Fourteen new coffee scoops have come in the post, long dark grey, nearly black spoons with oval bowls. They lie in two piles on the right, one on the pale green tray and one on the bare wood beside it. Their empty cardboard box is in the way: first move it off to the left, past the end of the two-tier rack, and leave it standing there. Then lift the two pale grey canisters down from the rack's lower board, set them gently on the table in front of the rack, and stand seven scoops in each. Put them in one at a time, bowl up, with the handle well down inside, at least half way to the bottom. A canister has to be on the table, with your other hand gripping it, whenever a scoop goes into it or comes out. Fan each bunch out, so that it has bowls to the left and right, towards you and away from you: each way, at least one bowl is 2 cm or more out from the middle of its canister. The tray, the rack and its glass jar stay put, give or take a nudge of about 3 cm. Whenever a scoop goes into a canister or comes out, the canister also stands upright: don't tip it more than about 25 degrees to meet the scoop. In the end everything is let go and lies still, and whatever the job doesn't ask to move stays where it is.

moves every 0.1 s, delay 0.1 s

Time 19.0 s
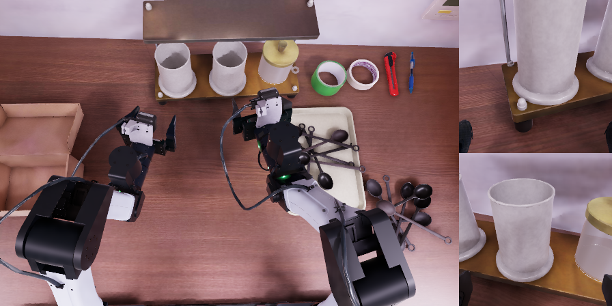C574 R517681341472522593596497529094 L460695337524514596597500475092

R489505508 L508496509506499499500
R489504508 L508495509506499499500
R490505508499498501500 L508496509505499499500
R490505508 L508496508505499499500
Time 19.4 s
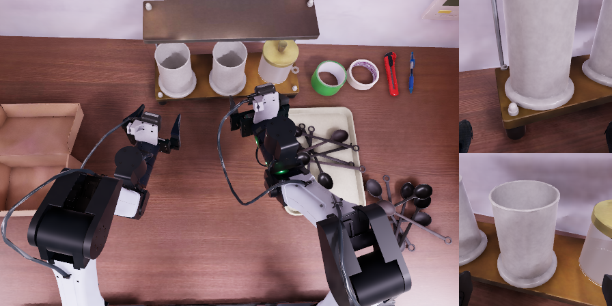C574 R516681343471522593595497530094 L462696338526511596597501474092

R492506506 L505494507505498499500
R493505504 L503494505504498499500
R494505502 L501493505503498500500
R494505502 L501492505503498500500
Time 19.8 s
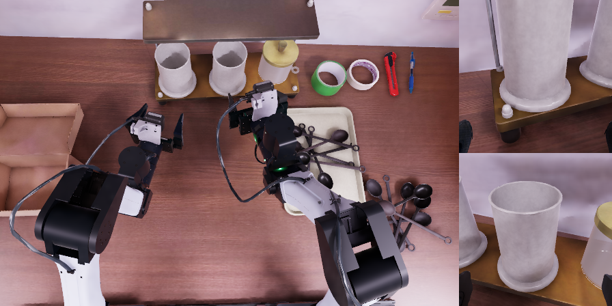C574 R515681344471523593595497531094 L464697339526509596597501474092

R494505502 L501492504503498499500
R494504501 L501492504503498499500
R496502500 L501494503
L500496502
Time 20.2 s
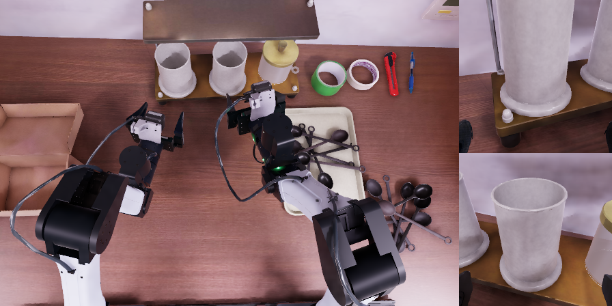C574 R514682345470523593595498531094 L464696340525508596597501475092

L500498501
hold
hold
hold
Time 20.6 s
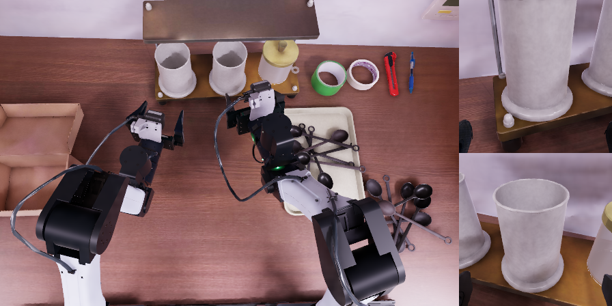C574 R513682345470523592595498532094 L464695340524507597597501476092

R494502512 L503500513
R488504523500499500500 L505499525
R484506532 L507500536
R484507532 L507500537
R488505525 L505501528
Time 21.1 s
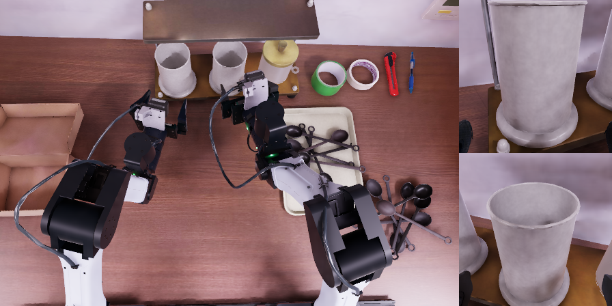C574 R509684355469524592595498532094 L467694351524506597597501476092

R490504522 L504502524
R492503520 L504504521
R493503519 L503505520
R495504514 L502504515
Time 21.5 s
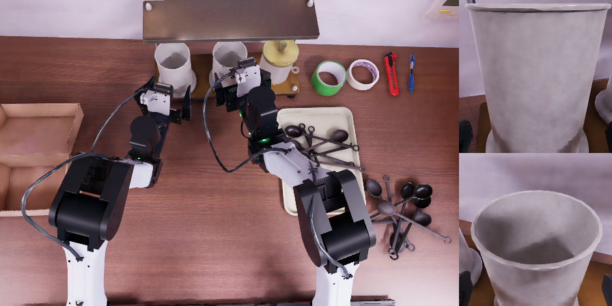C574 R506686361469523592595498533094 L468694358524505597597501476092

R496503511 L502504513
R497503509 L501504511
R497503509 L501504510
R497503508 L501505509
